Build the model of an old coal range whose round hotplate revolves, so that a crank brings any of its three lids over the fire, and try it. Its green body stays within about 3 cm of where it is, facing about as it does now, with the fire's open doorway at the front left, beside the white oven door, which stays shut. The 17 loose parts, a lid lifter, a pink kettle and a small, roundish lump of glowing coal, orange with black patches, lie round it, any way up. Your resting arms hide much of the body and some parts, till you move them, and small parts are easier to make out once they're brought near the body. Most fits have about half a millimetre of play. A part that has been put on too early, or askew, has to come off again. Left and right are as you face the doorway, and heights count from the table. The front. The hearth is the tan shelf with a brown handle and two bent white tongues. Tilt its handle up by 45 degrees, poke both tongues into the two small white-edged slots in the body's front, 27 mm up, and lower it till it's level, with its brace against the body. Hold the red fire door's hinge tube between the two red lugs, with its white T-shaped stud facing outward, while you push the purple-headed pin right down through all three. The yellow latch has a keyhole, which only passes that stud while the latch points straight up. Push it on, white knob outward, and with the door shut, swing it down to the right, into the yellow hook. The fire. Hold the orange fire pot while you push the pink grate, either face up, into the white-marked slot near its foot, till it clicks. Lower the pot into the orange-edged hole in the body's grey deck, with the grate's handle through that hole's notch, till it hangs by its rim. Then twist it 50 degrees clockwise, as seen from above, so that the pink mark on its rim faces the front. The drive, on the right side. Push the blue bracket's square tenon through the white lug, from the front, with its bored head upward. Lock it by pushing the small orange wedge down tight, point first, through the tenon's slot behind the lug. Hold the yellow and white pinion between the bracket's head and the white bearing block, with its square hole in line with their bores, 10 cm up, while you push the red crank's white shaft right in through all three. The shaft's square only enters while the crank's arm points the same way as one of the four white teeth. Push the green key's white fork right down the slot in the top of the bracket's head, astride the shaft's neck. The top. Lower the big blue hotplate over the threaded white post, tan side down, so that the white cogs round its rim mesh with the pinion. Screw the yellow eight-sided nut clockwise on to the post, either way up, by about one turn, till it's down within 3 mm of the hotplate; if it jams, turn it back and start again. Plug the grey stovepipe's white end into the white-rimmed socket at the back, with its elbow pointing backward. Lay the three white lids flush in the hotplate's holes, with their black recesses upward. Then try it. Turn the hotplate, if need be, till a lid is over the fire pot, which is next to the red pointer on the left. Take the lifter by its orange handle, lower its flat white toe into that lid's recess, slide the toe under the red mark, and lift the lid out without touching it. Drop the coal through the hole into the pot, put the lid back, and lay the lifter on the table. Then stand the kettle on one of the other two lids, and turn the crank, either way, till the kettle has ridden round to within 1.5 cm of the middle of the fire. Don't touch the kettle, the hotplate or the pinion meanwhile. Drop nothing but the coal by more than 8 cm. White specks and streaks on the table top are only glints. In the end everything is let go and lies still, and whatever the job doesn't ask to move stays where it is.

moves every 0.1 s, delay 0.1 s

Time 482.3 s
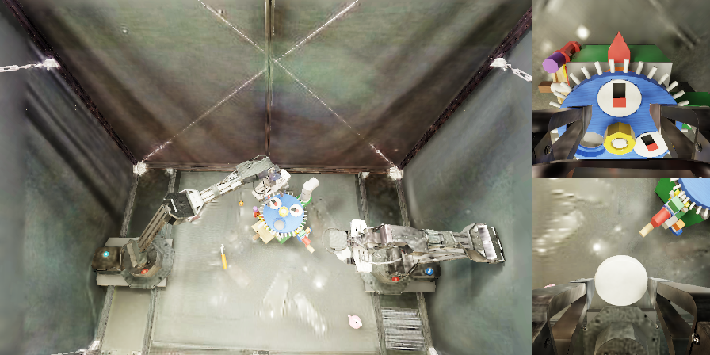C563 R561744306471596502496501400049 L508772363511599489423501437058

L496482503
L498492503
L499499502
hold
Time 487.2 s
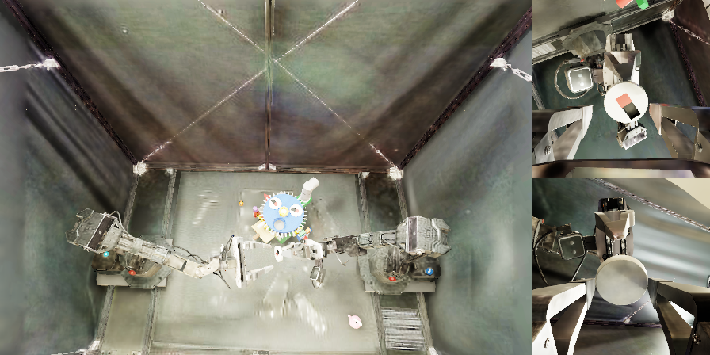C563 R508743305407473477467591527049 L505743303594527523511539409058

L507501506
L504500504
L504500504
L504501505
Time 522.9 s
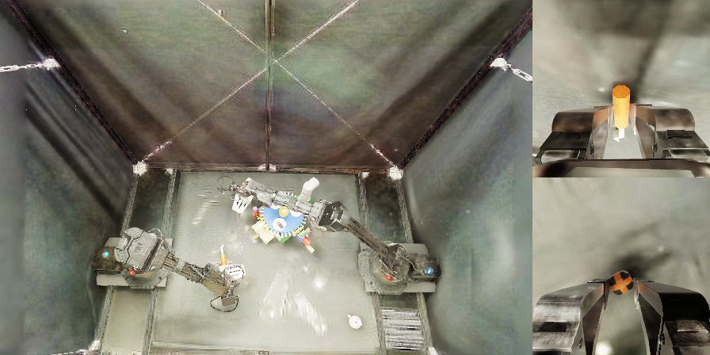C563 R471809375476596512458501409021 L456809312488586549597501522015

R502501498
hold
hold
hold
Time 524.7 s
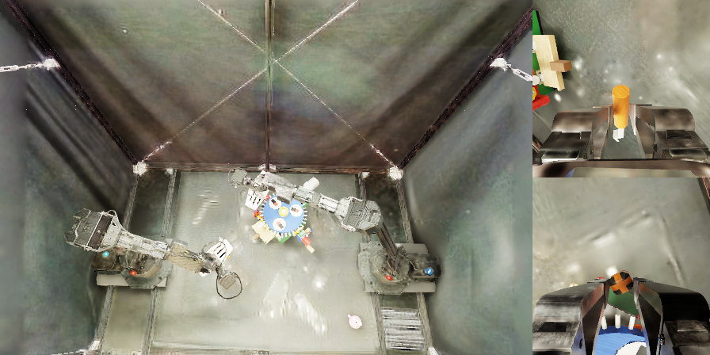C563 R488776366475596513458501409021 L460786317529590532568457559015

R552468472 L516478522486477471490
R554476471500500500490 L517479524485477472490
R554481470 L518479525484477473490
R548488474500499500490 L519480527483477473490
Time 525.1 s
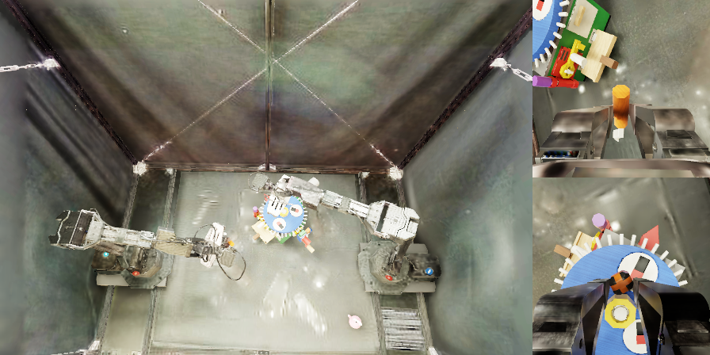C563 R508766356476596512458501409021 L466778325552581528529453583015

R541493479 L520480528483477473490
R522498488 L522484531482478475490
R507500495 L523488532481479476490
R498500500 L525487535479479475490
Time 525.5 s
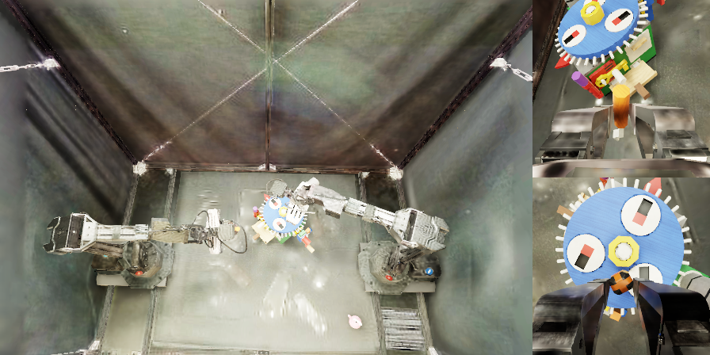C563 R522764349477597512458501409021 L472770335569566529488471595015

R496500501 L527483536478481474490
R495499501 L527483538477483474490
R496499501 L529483540475483474490
R496499501 L530483542473485474490
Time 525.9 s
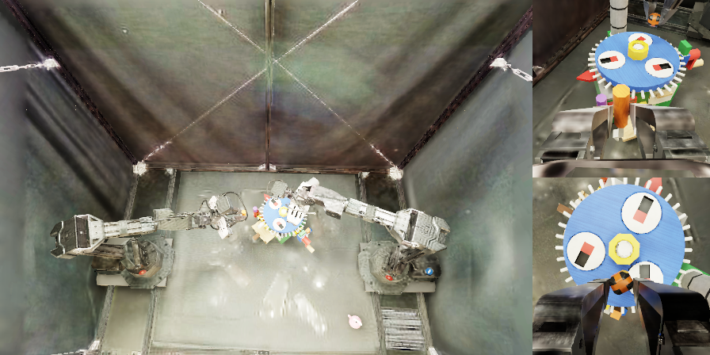C563 R522764349477597512458501409021 L480765348580551531460508591015

R496500501 L530486543474488475490
R497500501 L530490543474492476490
R497500500 L531494543472492476490
R498500501 L529504541470494477490
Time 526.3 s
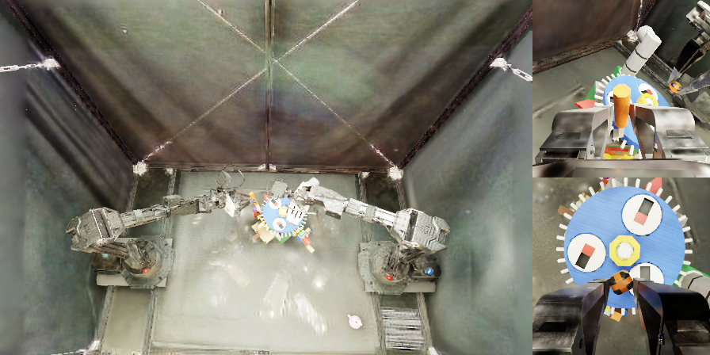C563 R522764349476596512458501409021 L489761362589535529455553572015

L527512539469496478490
L520517529471498482490
L514519520474500486490
L509512510485501492490
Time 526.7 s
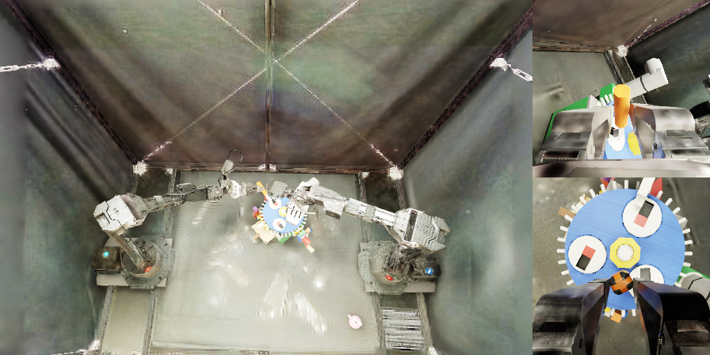C563 R521763349476596512458501409021 L496765373594524523468586541014

L506504506495501496490
L505499503
L505499502
L504498503
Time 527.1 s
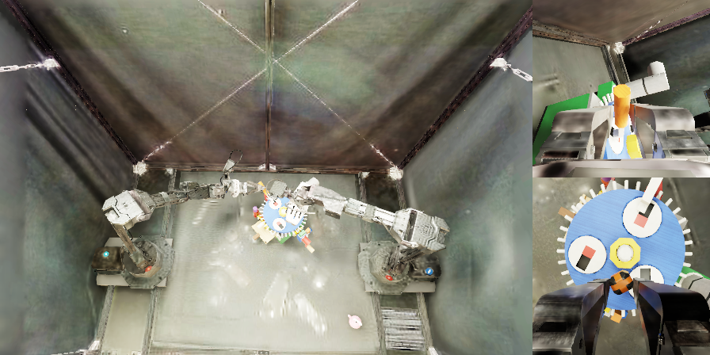C563 R521763349476596512458501409021 L497768375595522520472590533014

L504498503
L503499502
L502500502
hold
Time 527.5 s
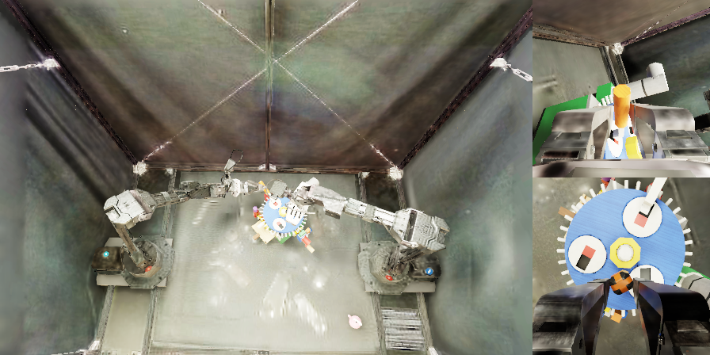C563 R521763349476596512458501409021 L498767375596521520473590533014

hold
hold
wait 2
L499501499
L498503500500499501490
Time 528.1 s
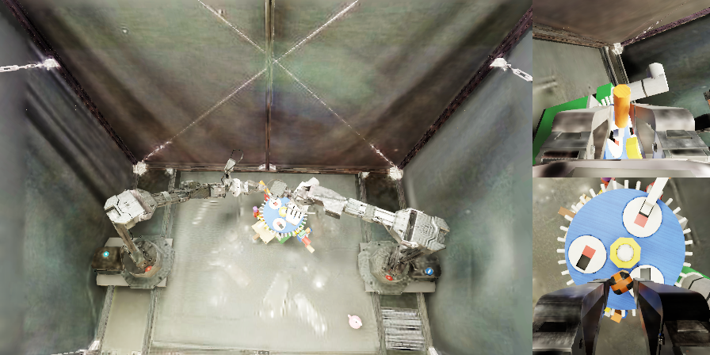C563 R521763349476596512458501409021 L498767375596521520473590533014

L497504500499498501490
L497504499
L497507498499498501490
L497510496
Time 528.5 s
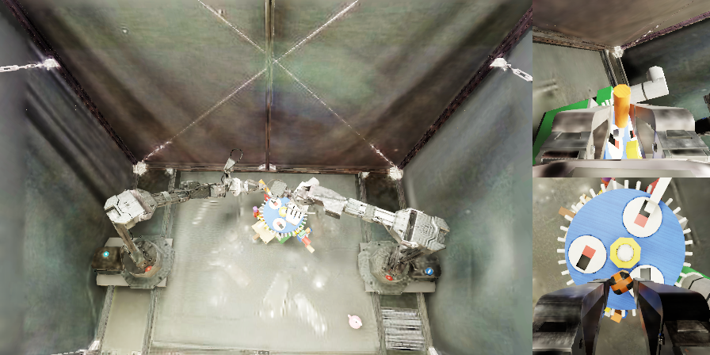C563 R521763349476596512458501409021 L498767376595520522473590533014

L498510496
L500509495
L500509495
L500508495
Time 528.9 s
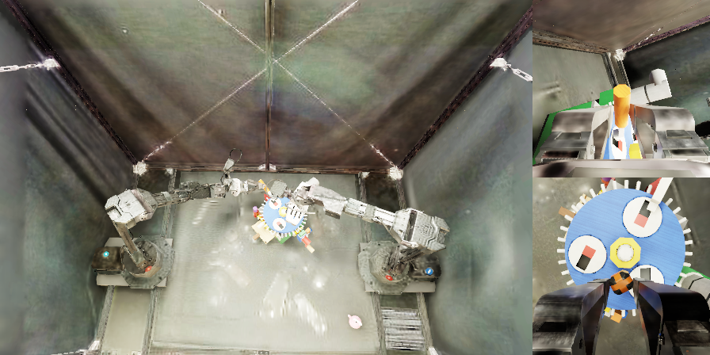C563 R521763349476596512458501409021 L497768377595520524472590533014

L499507494
L499507494
L500508494
L499510494
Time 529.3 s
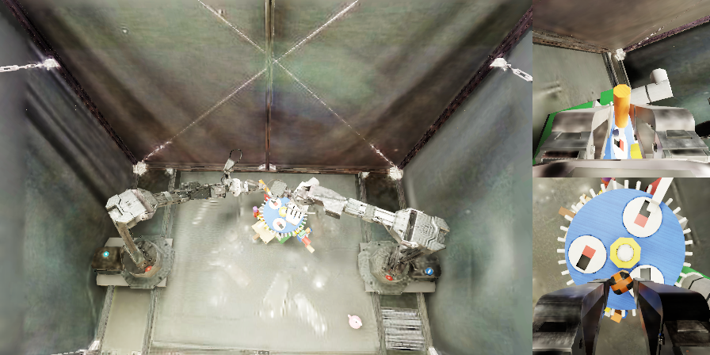C563 R521763349476596512458501409021 L497769377595520524473590533014

L498512494
L498513494
L498511494
L498508495499501502490
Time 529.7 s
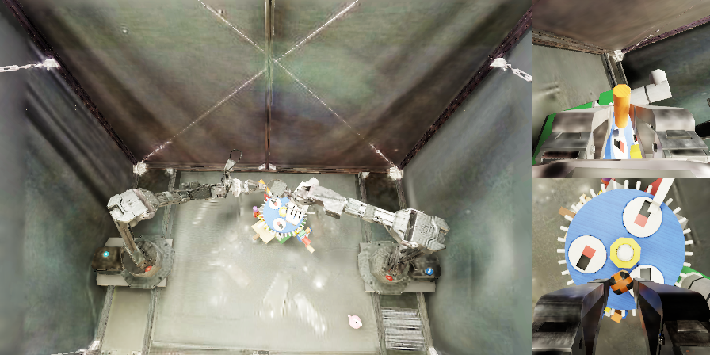C563 R521763349476596512458501409021 L498769377595519524474591533014

L498508495
L498508495
L498508494
L498508494
L498508494
L498508495
L498507495
L499507496
L499507496
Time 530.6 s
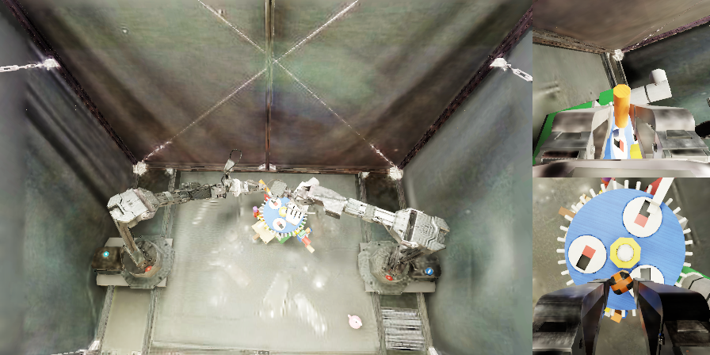C563 R521763349476596512458501409021 L498769377595519524474591533014

L499506496
L499506496
L499506497
L499506497
L500505497
L499506497
L500506497
L500506497
L499506497
L500506497
L500499497501501501490
L501491496
L501493495
L500495494500501502490
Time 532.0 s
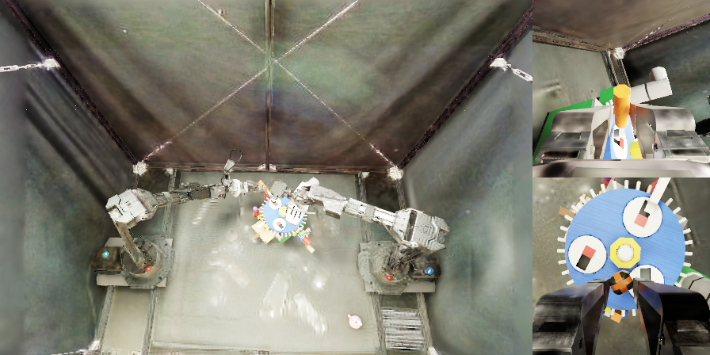C563 R521763349476596512458501409021 L497769376595520523473590533015

L501496496
L501491500
L502491500
L502491500
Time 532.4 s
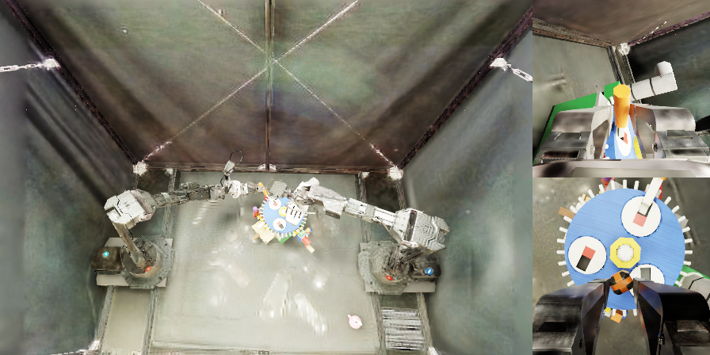C563 R521763349476596512458501409021 L497770375595524522470590533015

L502491500
L502491500
L502492500
L502491501
L502492501
L502494501
L501496501
L501497502
